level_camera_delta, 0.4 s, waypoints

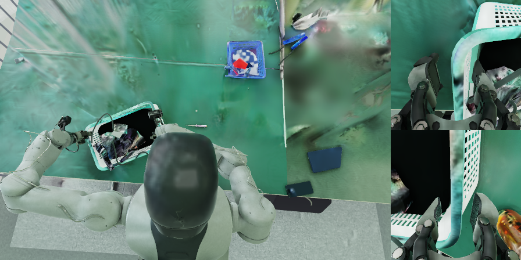R -184 1219 369, -29 91 30, 93 18 33, 46. L -585 1220 347, 19 91 36, 85 -33 40, 46. Camera 1330, 1 95 30, 100 -1 0

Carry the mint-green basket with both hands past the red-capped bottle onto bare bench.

R517446484501500500501 L490446480501500499501
